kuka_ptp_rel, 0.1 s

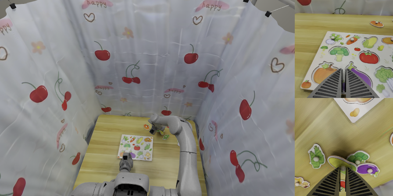R joints 56 -4 -151 -78 23 -14 42, 617 -159 42, 29 -25 -92, 64 77 0, 12. L joints 96 1 23 -143 -3 47 31, 366 127 27, 74 8 -67, 10 -100 -1, 7. Camera -91 -65 1277, 67 4 -74, 7 -100 0

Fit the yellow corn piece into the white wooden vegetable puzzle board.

R: PTP_REL {A1 1.23, A2 -0.39, A3 -0.76, A4 -2.20, A5 -2.29, A6 1.78, A7 -2.31}
R: GRIP(0.0)
L: PTP_REL {A1 -1.21, A2 -0.45, A3 -0.34, A4 0.38, A5 -0.17, A6 0.91, A7 -0.14}
L: GRIP(0.0)
